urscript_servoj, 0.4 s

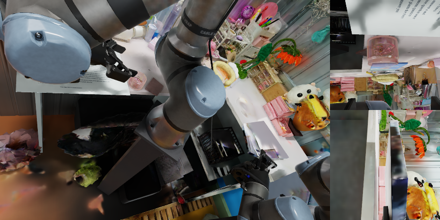R joints 51 -125 -146 -90 58 90, 168 -86 410, 99 -12 2, -2 1 100, 16. L joints 46 -99 -129 -110 80 -2, 38 516 483, 78 -51 -37, 56 83 3, 88. Camera -378 395 833, 70 -9 -71, 38 -80 47
servoj([0.8926, -2.1831, -2.5483, -1.5787, 1.0137, 1.5790]) # right
rq_move(210) # right
servoj([0.8086, -1.7221, -2.2581, -1.9157, 1.3999, -0.0384]) # left
rq_move(0) # left

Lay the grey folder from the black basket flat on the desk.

servoj([0.8925, -2.2355, -2.5480, -1.5294, 1.0139, 1.5768]) # right
rq_move(255) # right
